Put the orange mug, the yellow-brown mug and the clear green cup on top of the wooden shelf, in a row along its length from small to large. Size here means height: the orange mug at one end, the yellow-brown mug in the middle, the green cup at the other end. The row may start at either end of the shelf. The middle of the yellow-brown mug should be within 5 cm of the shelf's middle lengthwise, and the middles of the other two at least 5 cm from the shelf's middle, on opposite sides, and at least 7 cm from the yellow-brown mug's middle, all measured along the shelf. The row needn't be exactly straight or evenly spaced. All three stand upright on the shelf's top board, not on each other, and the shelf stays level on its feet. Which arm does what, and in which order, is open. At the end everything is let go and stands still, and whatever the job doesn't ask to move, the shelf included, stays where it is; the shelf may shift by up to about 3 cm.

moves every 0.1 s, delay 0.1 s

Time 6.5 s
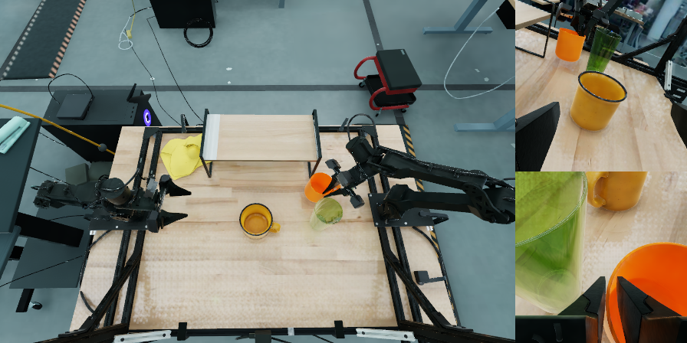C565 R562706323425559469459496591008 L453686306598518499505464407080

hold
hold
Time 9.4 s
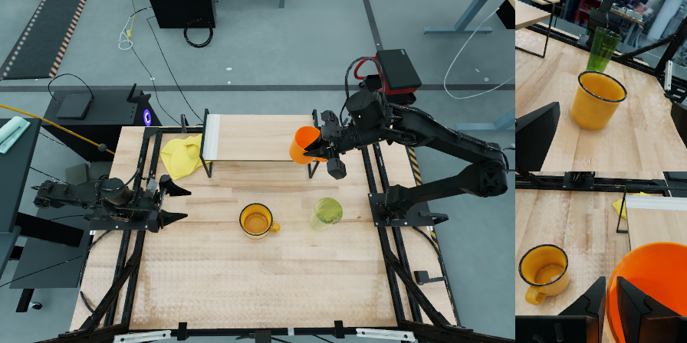C565 R532652338421560506504495600008 L453686306598518499505464407080

R441492525500506500493
R439499525500506500493
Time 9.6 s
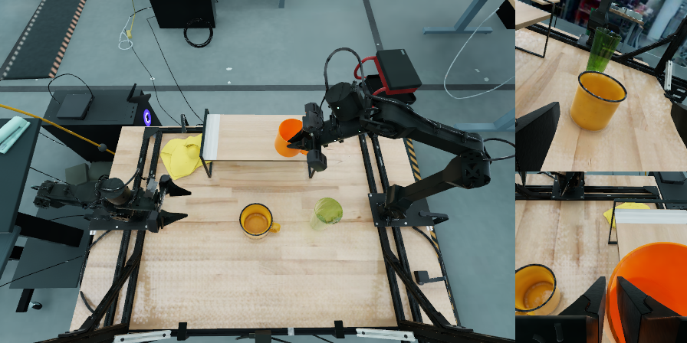C565 R520651343421561509508495600008 L453686306598518499505464407080

R439504525500506500493
R440509523500506500493
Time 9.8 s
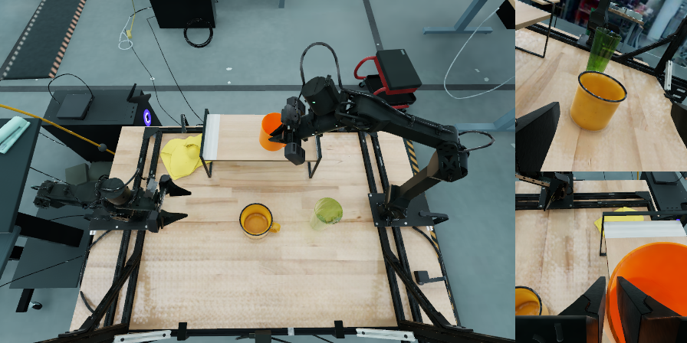C565 R508652348422561512512495599008 L453686306598518499505464407080

R443514521500506500493
R447519519500506500493
